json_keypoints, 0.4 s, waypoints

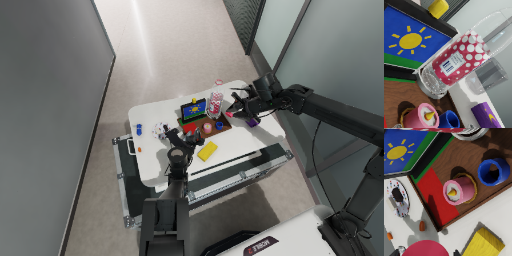R 491 -99 174, 52 42 -75, -49 -57 -66, 30. L 495 62 116, 77 -62 -12, -36 -59 72, 41. Camera 142 209 709, 52 -20 -83, -37 -93 0
{"right": {"points": [429.2, -149.3, 263.4, 503.3, -84.6, 190.3, 478.9, -113.2, 157.3]}, "left": {"points": [402.9, 136.8, 131.0, 484.5, 44.0, 138.4, 506.5, 79.9, 94.3]}}

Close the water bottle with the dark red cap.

{"right": {"points": [424.3, -146.6, 270.7, 504.3, -97.9, 195.0, 497.5, -111.4, 181.8]}, "left": {"points": [431.7, 179.1, 136.7, 512.8, 87.5, 116.7, 531.6, 133.1, 79.6]}}
